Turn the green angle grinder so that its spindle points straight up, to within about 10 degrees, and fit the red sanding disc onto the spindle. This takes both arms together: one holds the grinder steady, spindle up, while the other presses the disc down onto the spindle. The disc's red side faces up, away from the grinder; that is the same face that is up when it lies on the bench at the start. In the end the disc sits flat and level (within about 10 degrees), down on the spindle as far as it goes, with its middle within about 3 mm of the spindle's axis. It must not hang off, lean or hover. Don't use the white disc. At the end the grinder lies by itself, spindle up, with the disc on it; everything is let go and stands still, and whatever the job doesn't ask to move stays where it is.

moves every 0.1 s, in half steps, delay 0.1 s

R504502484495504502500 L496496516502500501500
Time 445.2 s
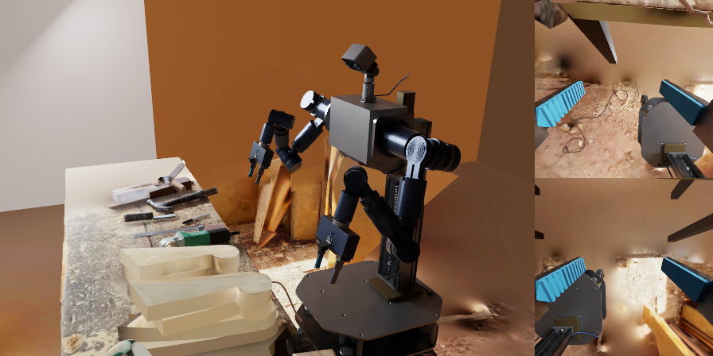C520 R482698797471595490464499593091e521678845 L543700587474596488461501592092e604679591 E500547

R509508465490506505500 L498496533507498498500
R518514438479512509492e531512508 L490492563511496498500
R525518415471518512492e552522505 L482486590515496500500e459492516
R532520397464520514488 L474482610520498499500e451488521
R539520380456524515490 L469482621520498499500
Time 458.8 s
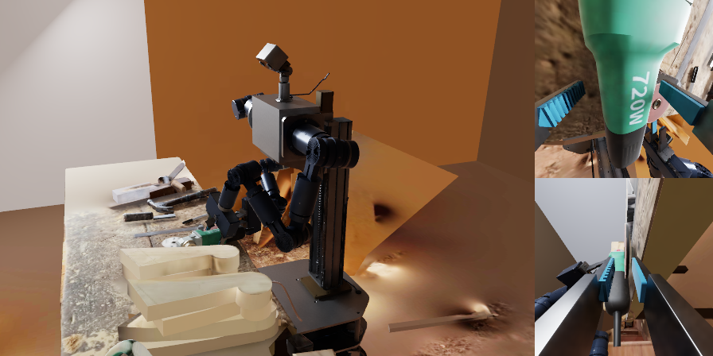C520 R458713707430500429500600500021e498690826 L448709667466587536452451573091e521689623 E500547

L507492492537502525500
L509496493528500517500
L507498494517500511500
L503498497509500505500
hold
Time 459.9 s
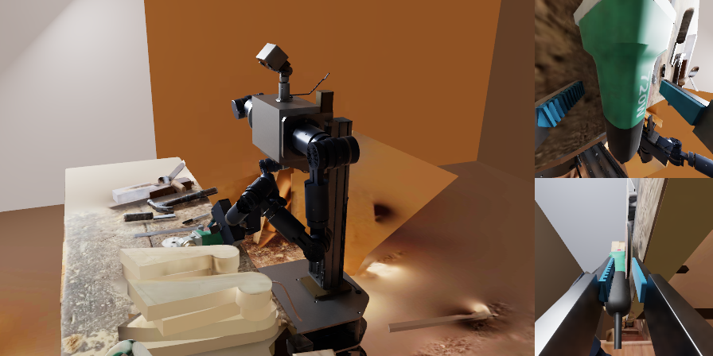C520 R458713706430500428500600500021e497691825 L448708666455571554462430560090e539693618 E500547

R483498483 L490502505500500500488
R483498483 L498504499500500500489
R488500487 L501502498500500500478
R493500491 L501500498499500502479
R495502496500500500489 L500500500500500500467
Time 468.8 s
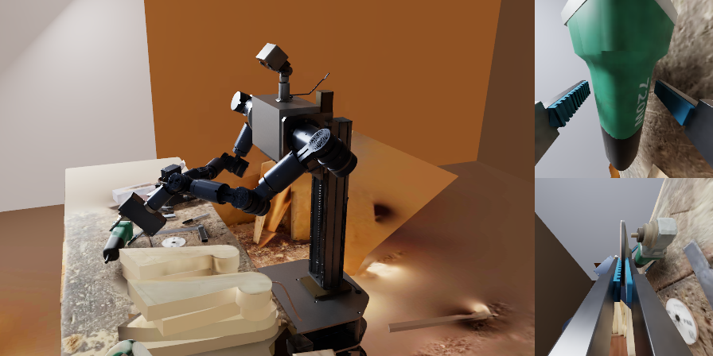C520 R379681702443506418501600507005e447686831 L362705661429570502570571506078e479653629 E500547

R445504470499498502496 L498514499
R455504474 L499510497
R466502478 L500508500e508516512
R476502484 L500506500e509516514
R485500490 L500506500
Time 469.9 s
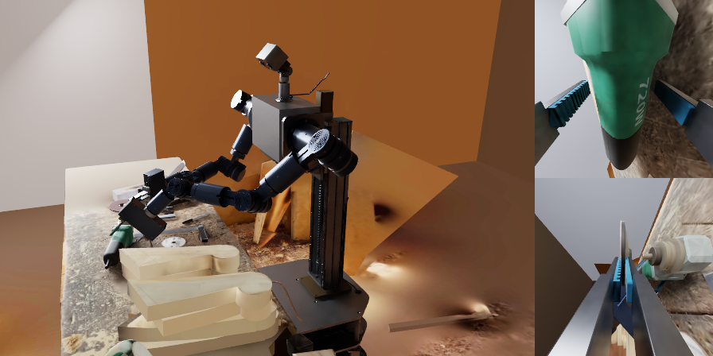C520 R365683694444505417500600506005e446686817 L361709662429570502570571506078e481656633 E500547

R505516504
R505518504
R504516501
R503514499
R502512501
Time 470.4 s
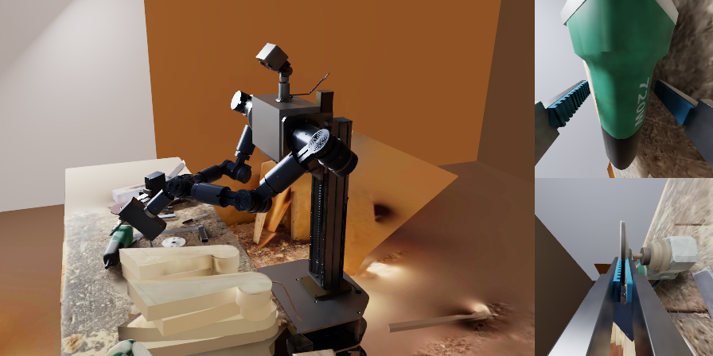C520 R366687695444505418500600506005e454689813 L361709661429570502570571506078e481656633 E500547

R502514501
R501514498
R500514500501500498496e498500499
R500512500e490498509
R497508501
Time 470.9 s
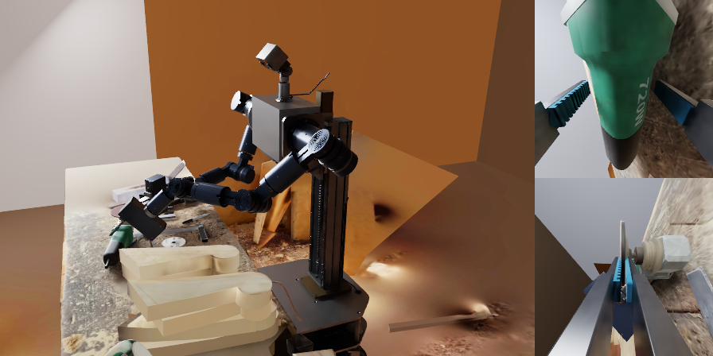C520 R366689695444505417500600506005e458690810 L361709662429570502570571506078e481656633 E500547

R498504499501500496496
hold
R497502501e493498502
R499500497
hold
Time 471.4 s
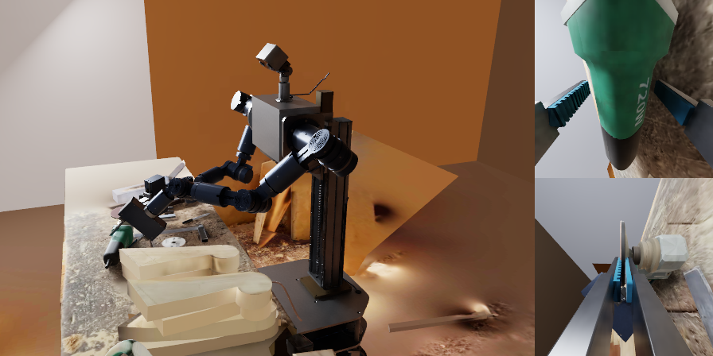C520 R366690695444506417501600507005e455690811 L361709661429570502570571506078e481656633 E500547

R498502499503500499496
Re486496509
hold
hold
hold
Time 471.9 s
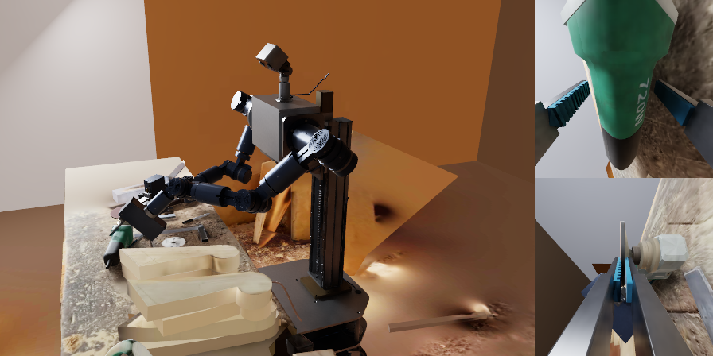C520 R365690695444507417501600508005e453689812 L361709661429570502570571507078e481656633 E500547

R500496500500500500514
R501492498500500500505
R500496500500500500504 L500498500499500502514
R500500500500500500506 L498496499499500502506
R503498503 L498494499502500501506
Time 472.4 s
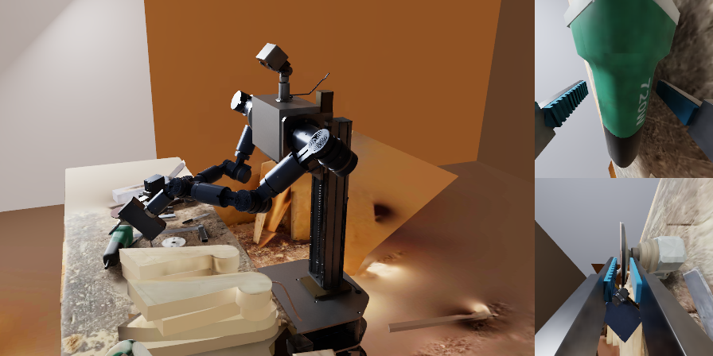C520 R365690695444508418501600508018e453689814 L361708661428569502569572505088e481656632 E500547

R505498509 L502496501
R513500522 L507494498
R521498530 L511492500
R524498537 L520482499
R528498543 L529470498
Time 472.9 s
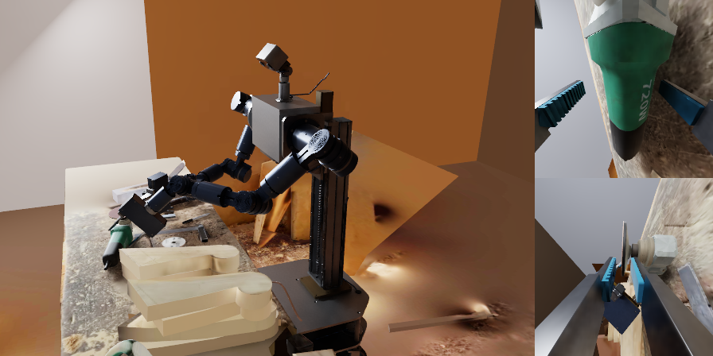C520 R369689701444507418501600508018e453689821 L363704662427568503568573506090e482658631 E500547

R521500534 L534464496
R513504522 L535460499e514520497
R507502509 L527472498e511516504
L515480500
L507492498
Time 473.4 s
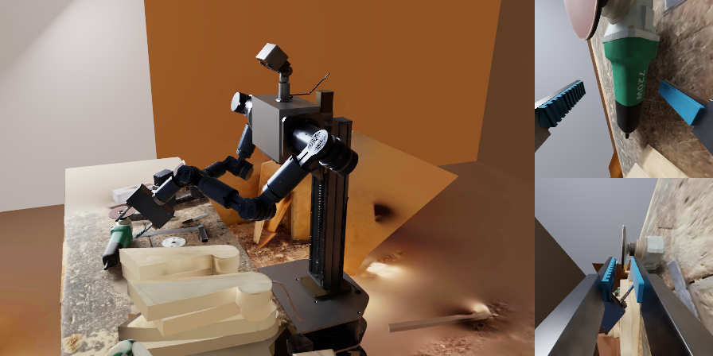C520 R372689706444507418501600508018e454689829 L369695662427569503569572506090e485662629 E500547

hold
hold
hold
hold
hold
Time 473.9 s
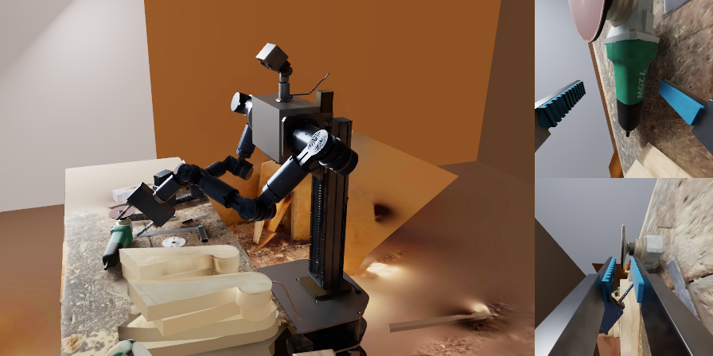C520 R373689706444508418501600508018e454689829 L370695662427569503569572506090e485662628 E500547

hold
hold
hold
hold
hold
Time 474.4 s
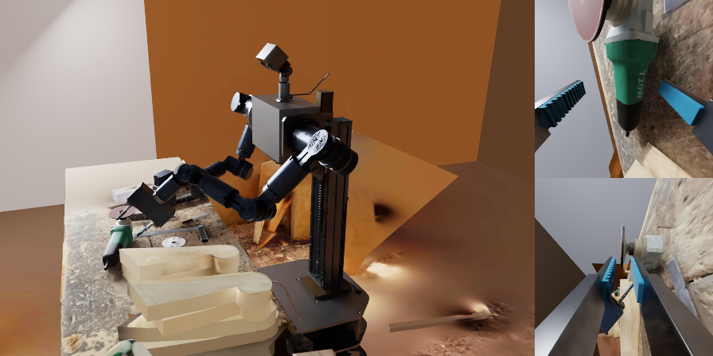C520 R373689706444508418501600508018e454689829 L370695662427569503569572506090e485662628 E500547

hold
hold
hold
hold
hold
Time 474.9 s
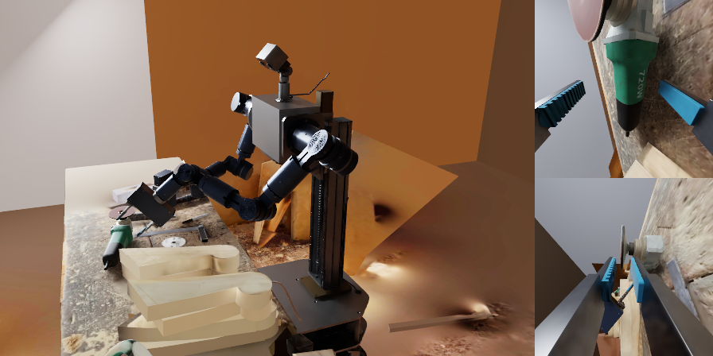C520 R373689706444508418501600508018e454689829 L370695662427569503569572506090e485662628 E500547

done
